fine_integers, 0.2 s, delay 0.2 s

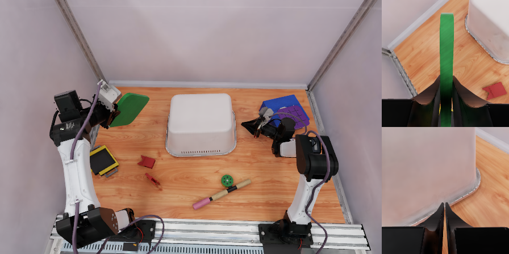R 463 -178 72, 54 84 -8, 84 -55 -1, 0. L 362 342 314, 78 -42 -47, -58 -77 -27, 13. Camera -89 48 970, 51 3 -86, 3 -100 -1
46270,-17785,7233,-16969,-9117,-15589,0,36169,34170,31360,23999,-10286,15660,1289

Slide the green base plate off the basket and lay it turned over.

46761,-18414,5951,-17219,-8873,-15682,0,36191,34919,27545,23757,-15444,18280,0
